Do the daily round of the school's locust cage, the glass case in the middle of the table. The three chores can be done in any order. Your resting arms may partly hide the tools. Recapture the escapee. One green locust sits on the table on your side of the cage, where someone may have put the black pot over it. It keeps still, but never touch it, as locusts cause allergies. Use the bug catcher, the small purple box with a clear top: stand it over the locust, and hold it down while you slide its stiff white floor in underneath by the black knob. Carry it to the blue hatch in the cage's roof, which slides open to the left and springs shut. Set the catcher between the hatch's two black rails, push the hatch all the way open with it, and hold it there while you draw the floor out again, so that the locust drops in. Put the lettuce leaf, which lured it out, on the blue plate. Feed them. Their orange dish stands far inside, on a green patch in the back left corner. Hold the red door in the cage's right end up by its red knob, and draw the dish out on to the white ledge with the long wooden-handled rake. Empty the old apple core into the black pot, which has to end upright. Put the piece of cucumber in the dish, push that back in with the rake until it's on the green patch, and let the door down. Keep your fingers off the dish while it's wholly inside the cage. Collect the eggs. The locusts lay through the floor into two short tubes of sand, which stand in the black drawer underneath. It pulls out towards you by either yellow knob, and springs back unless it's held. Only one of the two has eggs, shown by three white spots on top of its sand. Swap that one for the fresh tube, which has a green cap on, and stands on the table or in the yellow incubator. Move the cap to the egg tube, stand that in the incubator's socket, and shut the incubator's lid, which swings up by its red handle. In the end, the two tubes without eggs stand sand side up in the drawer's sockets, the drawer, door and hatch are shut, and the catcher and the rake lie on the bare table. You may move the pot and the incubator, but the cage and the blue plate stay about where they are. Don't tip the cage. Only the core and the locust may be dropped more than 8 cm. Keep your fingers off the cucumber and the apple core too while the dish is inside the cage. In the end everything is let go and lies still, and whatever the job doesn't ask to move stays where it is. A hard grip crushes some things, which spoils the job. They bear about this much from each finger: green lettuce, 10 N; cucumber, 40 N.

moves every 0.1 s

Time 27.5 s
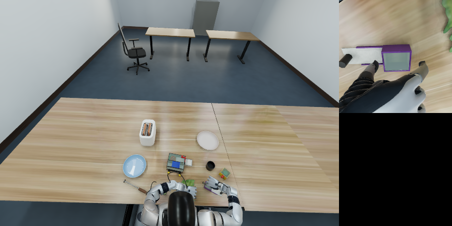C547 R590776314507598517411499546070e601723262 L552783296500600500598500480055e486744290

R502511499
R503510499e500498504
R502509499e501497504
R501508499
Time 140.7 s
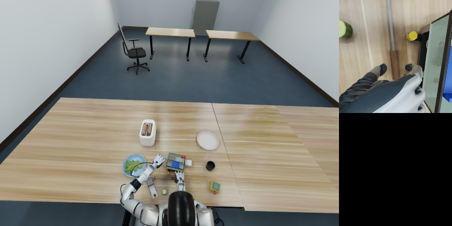C547 R523776325475596510510492599033e562751272 L497749344516597521557474578030e448725282

R491496498501497501500
R493497499
R496498499
R498498499
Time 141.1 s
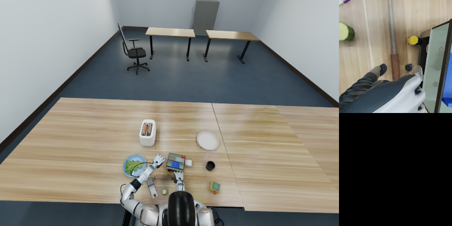C547 R522775325474596510508492599033e562751272 L497749344516597521557474578030e448725282

hold
hold
hold
hold
R497509502500497497500
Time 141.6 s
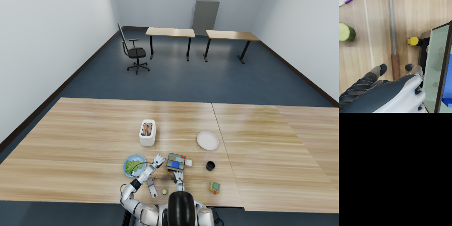C547 R522775324474596510507491599033e562751272 L497749344516597521557474578030e448725282

R494518503499493494500
R495524502499494495500
R498523500499497498500
R499517499
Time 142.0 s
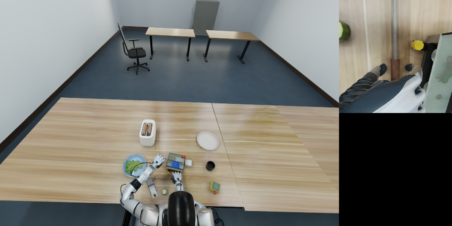C547 R520781325478597509501491600033e561751271 L497749344516597521557474578030e448725282

R501511500
R501506500
R501505500
R501503500499501500468
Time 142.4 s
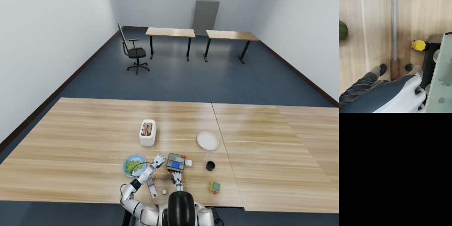C547 R520783325478597509501491600025e560751271 L497749344516597521557474578030e448725282

R501503499499501500468
R500502499499500500488
R500502499499500500488
R500502499499500500488
R501502499
R501502499
R501497499
R501493498
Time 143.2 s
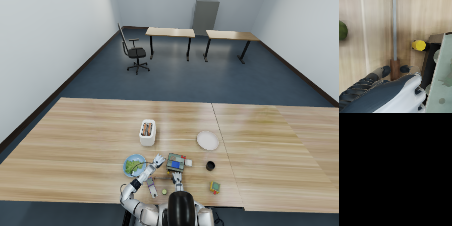C547 R520783325478597508501492600017e561751271 L497749344516597521557474578030e448725282

R503480495
R506468494
R517465498 L510501504500501500500
R526470500 L519501508500502500500
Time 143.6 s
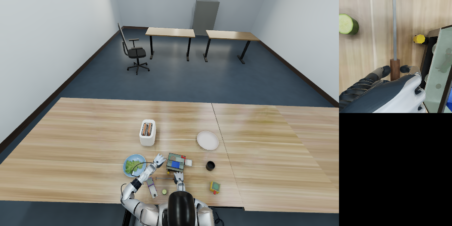C547 R525775323479598506501494600017e566750273 L499749345518596521558473577030e449726283

R526477503502501500490 L520502508500503501500
R527481506 L517504509
R533487509 L520504510500502502500
R539490509502501500490 L524503512500503501500
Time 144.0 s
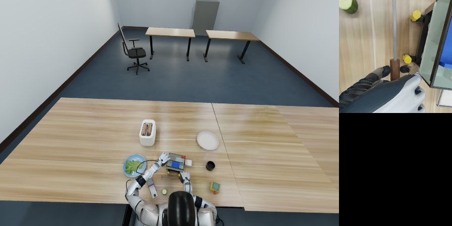C547 R536771324481598506502494600017e576747272 L507749348519596520560472575030e454728289

R525492507 L515504508
R524491508 L514505507
R531492509 L519504508500502502500
R541491510502502500490 L527502511500504501500
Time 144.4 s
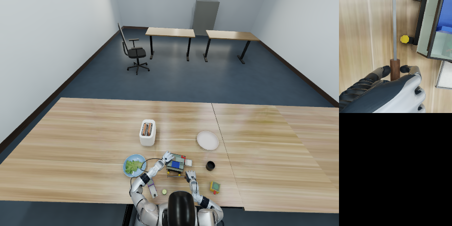C547 R548771325481598506503495600017e584743269 L515749351519596520562473573030e459729294

R525491508 L516502508
R525491509503501501490 L516503507
R532491510503501501490 L520502509500503501500
R543491511502503500490 L526501512501504501500
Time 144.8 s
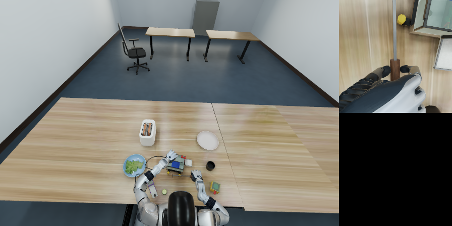C547 R558770327481598506504495600017e590738265 L522750354520596518564473572030e465729298

R527492510502502501490 L515502509
R528492511503502501490 L517503507501503502500
R533492511503502500490 L520501508501503501500
R539492511502503499490 L524500510501503501500
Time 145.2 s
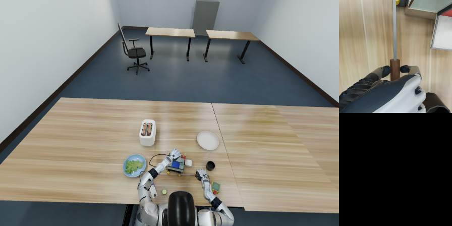C547 R568769328481598506506495600017e595734262 L529750357520596518567473570030e472728301

R530491510503503500490e507492494 L517501508
R526492509503502500490e505494495 L513501506501502501500
R523492508503502500490 L512500505
R522491509503502499490 L512500504501503501500
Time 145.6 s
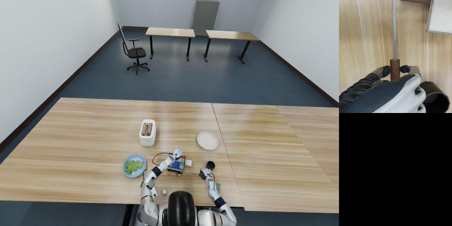C547 R576769330480598507508495600017e596732260 L533751359520596517567473569030e476727303

R519492507503502499490 L509500504
R517493506502502499490 L508499503
R515493506 L508499502
R514493506 L508498502
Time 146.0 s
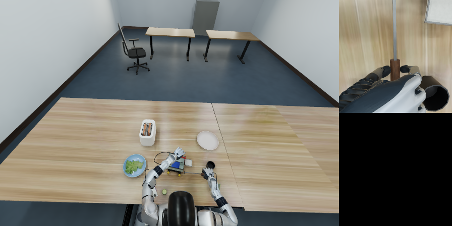C547 R579769331480598507509495600017e597731260 L535751360520597517568474569030e479726304

R515492507503501499490 L508499502
R515491507503502499490 L508498502501502501500
R512491506503502499490 L507498501501503501500
R509492505503501499490 L504498500
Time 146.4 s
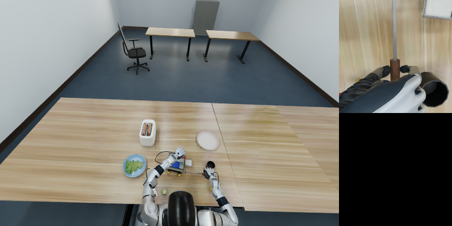C547 R582769331480598507509495599017e598730260 L537751361520597517569474568030e481725305

R507492505503501498490 L503498499
R507492504503501498490 L504498499
R507492504502501498490 L503498499
R505493504 L503498499
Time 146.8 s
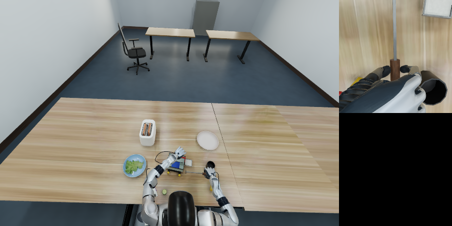C547 R583768332481598508509494599017e598729260 L537752361519597517569474567030e481725305

R504494504 L503498499
R503496502 L502498500
R502498501 L502498500
hold
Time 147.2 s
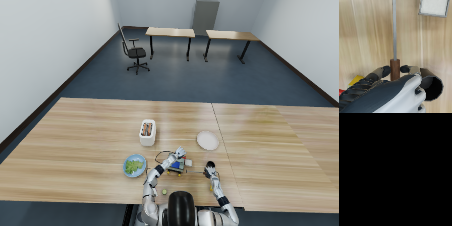C547 R583767332481598509509492599017e598729260 L537751361519597518570474567030e481725305

hold
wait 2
R503499515501504500490 L500510500
R506498529501508499490 L500519500
R506502531499510499490 L499522500
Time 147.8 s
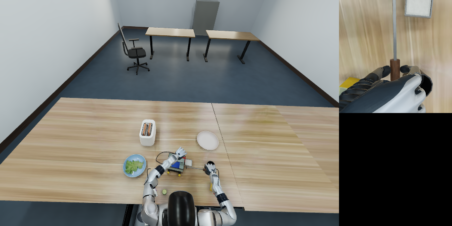C547 R584765339481597513514490598017e596730266 L538754360521596517570473566030e482725305

R507509530498508498490 L496518500
R505513531498506498490 L497512500
R504513524497504498490 L498508499
R503510510498501498490 L499506499
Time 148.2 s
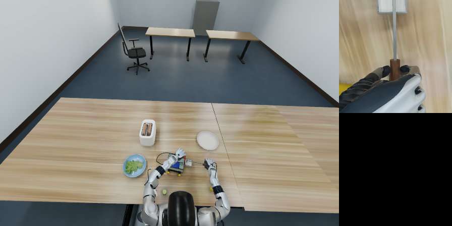C547 R586767349483598512522492597017e592732275 L538757361520596518570473566030e483726305

R501506501 L498505499
R498502500 L498504499500500501469
R498501501 L498504499500500500469
R498501501 L499503500500499500489
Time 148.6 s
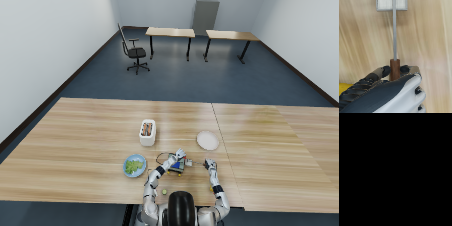C547 R587768349484598512522492597017e592732276 L538757360520596517570474566015e483727304

R498501501 L498503500500499500489
R498500501 L498502500500499500489
L499502500
L499502500
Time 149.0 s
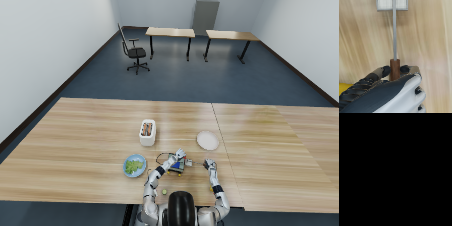C547 R586768349484598512521492597017e592732276 L538757360520596518570473566015e483727304

L499493500
L499484500
L499484500
L498484501
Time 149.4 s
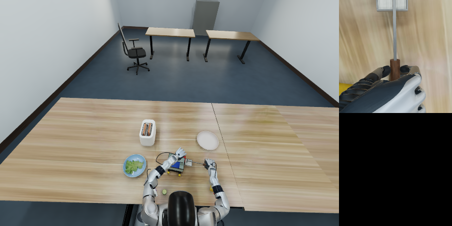C547 R586768350484598512521492597017e592732276 L538754360520596518570473566015e482726305

L499485501
L498485500
L498486500
L499488501
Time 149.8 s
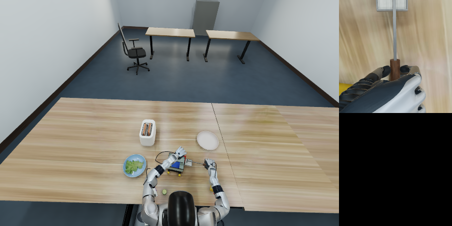C547 R586768350484598512521492597017e592732276 L538750360520596518570473566015e481725305

L499490501
L499490501
L499488501
L499489501
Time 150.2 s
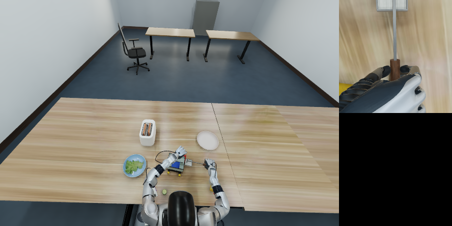C547 R586768350484598512521492597017e592732276 L538747360520596518570473566015e481724306

L499492501
L499495501
L499496501
L499496501
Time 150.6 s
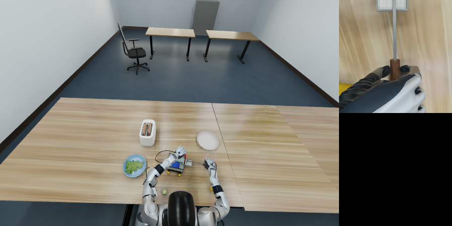C547 R586768350484598512521492597017e592732276 L538746360520596518570474566015e481723306

L499497501
L498498501
L499498501
hold
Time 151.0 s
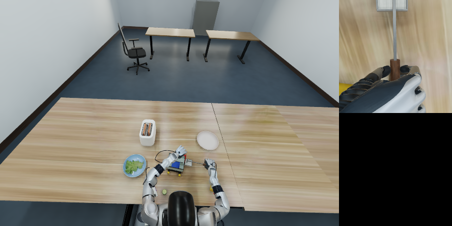C547 R586768350484598512521492597017e592732276 L538746360520596517570474566015e481723306

hold
hold
R488502502500500502490
R476504505500500503490
R468506506500500506490
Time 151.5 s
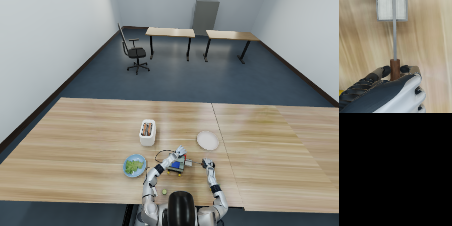C547 R580769351481597512521492597017e590734277 L538746360520596517570474566015e481723306

R469505505501500507490
R468506504501500509490
R467504505502500510490
R464500506501500505490
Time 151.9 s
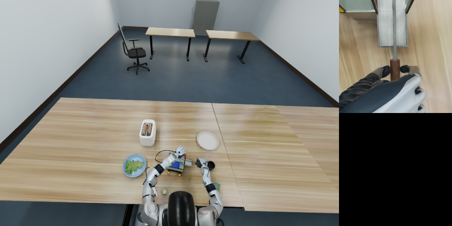C547 R569771353471595514522492597017e584737280 L538746360520596517570474566015e481723306

R461497506500500500490
R474497503
R476497502499500496490
R471497503499500496490
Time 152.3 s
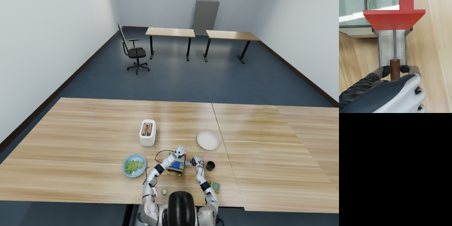C547 R558769355472595514522492597017e579739284 L538746360520596517570474566015e481723306

R469497504499500497490
R478500502499501497490
R486502501499501497490
R488501501
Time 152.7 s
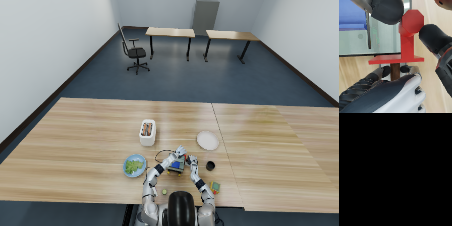C547 R550768357474596514522492597017e573739288 L538746360520596517570474566015e481723306

R492501500
R495501499499500497490
R496502499499499496490
R497503500499499495490
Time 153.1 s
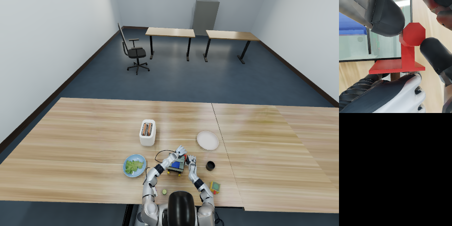C547 R549769357477596513522492597017e572739289 L538746360520596517570474566015e481723306

R498504499499499495490
R498504499499499496490
R500504499
R501503499
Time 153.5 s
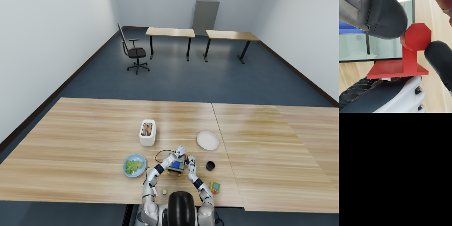C547 R549770357480597512522492597017e572738289 L538746360520596517570474566015e481723306

R505502499
R509501498
R517500496
R523500494
